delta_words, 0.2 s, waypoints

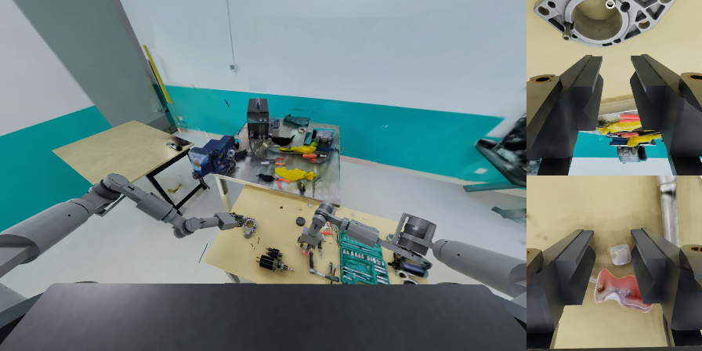R 247 942 335, 2 100 5, 92 0 -40, 26. L -134 836 459, 48 74 47, -70 0 71, 20. Base. Camera 959, -1 71 71, 100 1 0

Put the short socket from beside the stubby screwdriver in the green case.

R close 1 L right 0 tipaway 0 open 1 B500500500
